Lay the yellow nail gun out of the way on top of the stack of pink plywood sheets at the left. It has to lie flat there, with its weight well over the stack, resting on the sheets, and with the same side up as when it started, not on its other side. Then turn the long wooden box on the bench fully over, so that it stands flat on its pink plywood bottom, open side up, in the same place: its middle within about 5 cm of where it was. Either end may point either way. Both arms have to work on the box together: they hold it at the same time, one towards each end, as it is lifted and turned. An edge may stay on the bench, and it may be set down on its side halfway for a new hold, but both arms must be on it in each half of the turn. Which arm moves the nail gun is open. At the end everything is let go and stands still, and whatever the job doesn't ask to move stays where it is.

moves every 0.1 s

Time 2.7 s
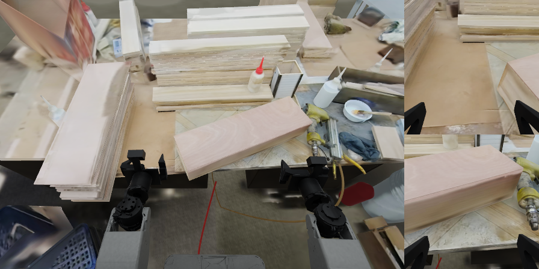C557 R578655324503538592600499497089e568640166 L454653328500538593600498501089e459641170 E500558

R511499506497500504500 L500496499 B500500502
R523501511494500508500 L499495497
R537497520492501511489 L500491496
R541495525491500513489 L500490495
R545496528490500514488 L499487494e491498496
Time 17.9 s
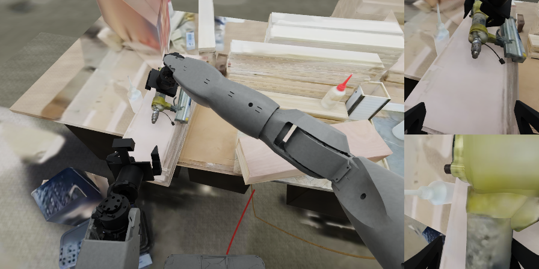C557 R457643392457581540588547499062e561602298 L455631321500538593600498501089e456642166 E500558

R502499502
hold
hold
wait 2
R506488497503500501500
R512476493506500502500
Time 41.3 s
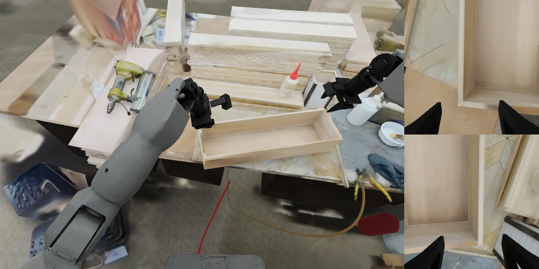C558 R616649377471594516484479596061e650586262 L503648357530591527516523404060e428635260 E500558

R510488472511500501506 L505482469513500507507
R509487475510500501500 L499491482509499506500
R511485473511501502506 L499487478509500505507e496509482
R511484473513501502506 L498488478511498507507e501511480
R509491478508500501500 L503491481508499504500
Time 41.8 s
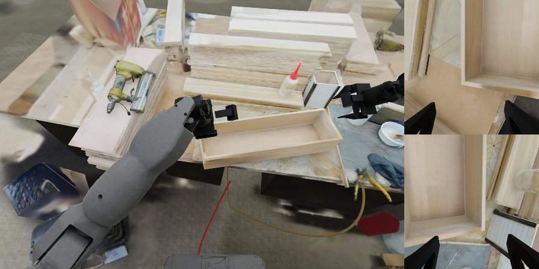C558 R619641366468588536486458590069e663579244 L502640348519587546514544411069e423637253 E500558

R507499487 L507501487
R501502497 L499504499e505505496
R496501500 L497501502e505504497
R496500501
R496500501 L501504498
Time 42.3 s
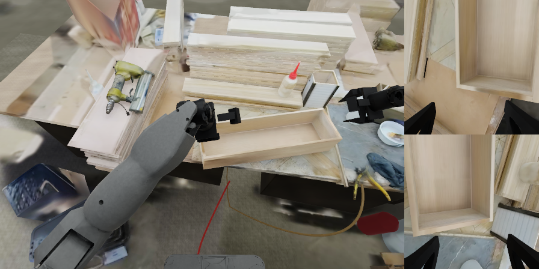C558 R621641364469588536486458590069e665576240 L503640346519587546514543411069e424638251 E500558

R496500501 L501503498
R498500501
hold
hold
hold
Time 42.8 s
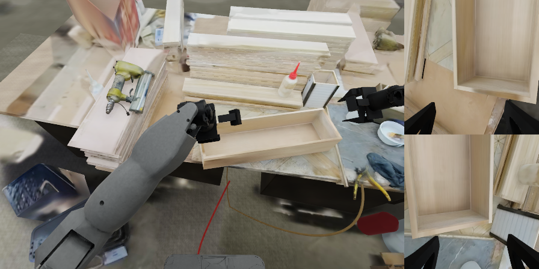C558 R621641364468588536486458590069e665576240 L503641346519587545514543411069e424638251 E500558

hold
hold
hold
hold
hold
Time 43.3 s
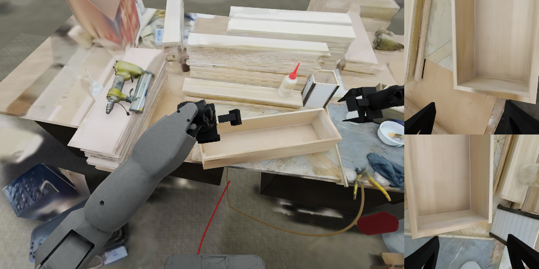C558 R621641364468588536486458590069e665576240 L503641346519587545514543411069e424638251 E500558

hold
hold
hold
hold
hold
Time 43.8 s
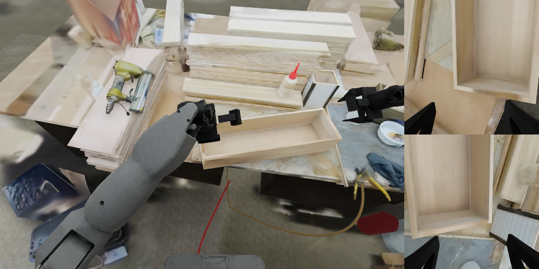C558 R621641364468588536486458590069e665576240 L503641346519587545514543411069e424638251 E500558

done
